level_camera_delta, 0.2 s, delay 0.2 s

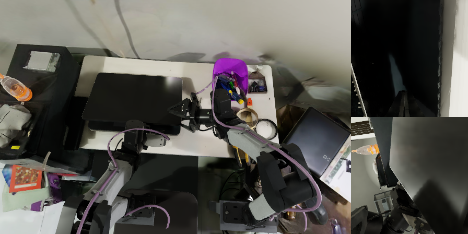R 5 754 268, -94 32 13, 29 94 -17, 89. L -112 838 254, 14 70 70, -14 71 -69, 0. Camera 1003, 1 94 33, 100 -1 0

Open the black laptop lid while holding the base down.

R502433533511512502499 L498521477489501502500
